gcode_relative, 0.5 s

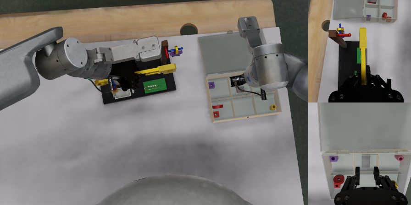R 375 -242 85, 11 0 -99, 4 -100 1, 28. L 394 24 195, 7 -55 -83, -99 -12 0, 8. Camera 133 11 1190, 19 -2 -98, -8 -100 0

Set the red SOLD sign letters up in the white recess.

T1 G91 G1 X0.8 Y0.2 Z0.3 A0.0 B0.0 C0.0 S28.4
T2 G91 G1 X13.5 Y-0.2 Z1.8 A0.1 B0.6 C-0.3 S0.0
